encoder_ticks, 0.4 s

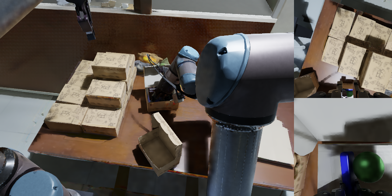R joints 102 -62 106 -132 -63 -185, 503 63 29, -14 44 -89, 26 -85 -46, 17. L joints 68 -100 85 -78 -92 49, 435 261 423, 2 -6 -100, 94 33 0, 20. Camera -117 -10 764, 66 11 -74, 15 -99 -1
3209,1340,3256,551,1332,-56,17,2824,916,3019,1159,997,2608,20

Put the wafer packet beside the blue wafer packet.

3222,1294,3229,610,1259,-40,0,2824,916,3019,1159,997,2608,20
